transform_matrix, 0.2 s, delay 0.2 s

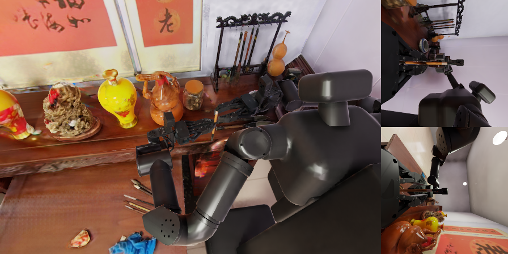R 216 252 541, -28 96 0, 96 28 0, 31. L 214 273 489, 24 -97 -4, -97 -24 -2, 9. Camera -285 424 1173, 58 -7 -81, -12 -99 0
right matrix: 0.000 0.961 -0.276 0.216 -0.004 0.276 0.961 0.252 1.000 0.001 0.004 0.541; gripper: 0.031
left matrix: -0.010 -0.970 0.244 0.214 -0.041 -0.244 -0.969 0.273 0.999 -0.019 -0.037 0.489; gripper: 0.009

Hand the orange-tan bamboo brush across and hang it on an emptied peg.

right matrix: -0.003 0.961 -0.275 0.213 -0.001 0.275 0.961 0.264 1.000 0.004 0.000 0.540; gripper: 0.028
left matrix: -0.009 -0.970 0.243 0.214 -0.041 -0.242 -0.969 0.274 0.999 -0.019 -0.038 0.489; gripper: 0.000
